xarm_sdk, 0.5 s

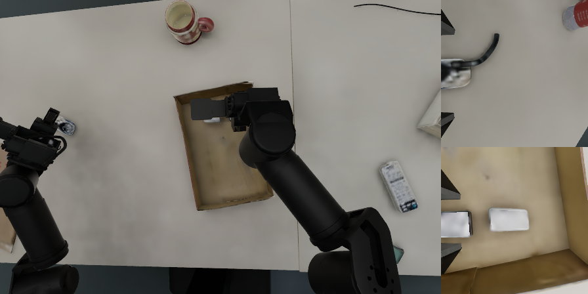R 515 -151 43, -1 24 -97, 100 3 -1, 52. L 499 424 71, 34 51 -79, 84 -55 0, 84. Camera 447 -197 739, -3 13 -99, -2 -99 -13
right.set_servo_cartesian([515.0, -151.0, 42.8, -179.7, -13.6, 91.9])
right.set_gripper_position(411)
left.set_servo_cartesian([498.7, 423.7, 71.0, 179.8, -37.8, 56.7])
left.set_gripper_position(671)

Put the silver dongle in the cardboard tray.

right.set_servo_cartesian([516.4, -150.4, 75.9, -180.0, -13.7, 91.9])
right.set_gripper_position(410)
left.set_servo_cartesian([498.7, 423.7, 71.1, 179.8, -37.8, 56.8])
left.set_gripper_position(676)
